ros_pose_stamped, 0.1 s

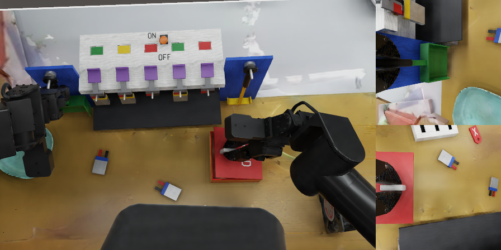R 310 -110 104, 1 48 -88, 100 -3 0, 10. L 441 282 207, 53 1 -85, -1 100 1, 14. Camera 96 1 1104, 27 -1 -96, -4 -100 0
right_pose: {position: {x: 0.3105, y: -0.1102, z: 0.1042}, orientation: {x: -0.695, y: -0.675, z: -0.178, w: 0.172}}
right_gripper: {position: 0.0103}
left_pose: {position: {x: 0.4412, y: 0.2818, z: 0.2065}, orientation: {x: -0.003, y: 0.961, z: 0.005, w: 0.278}}
left_gripper: {position: 0.0141}

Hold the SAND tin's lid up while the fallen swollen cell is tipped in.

right_pose: {position: {x: 0.3090, y: -0.1032, z: 0.0957}, orientation: {x: -0.700, y: -0.685, z: -0.145, w: 0.139}}
right_gripper: {position: 0.0000}
left_pose: {position: {x: 0.4413, y: 0.2821, z: 0.2062}, orientation: {x: -0.003, y: 0.961, z: 0.006, w: 0.278}}
left_gripper: {position: 0.0000}
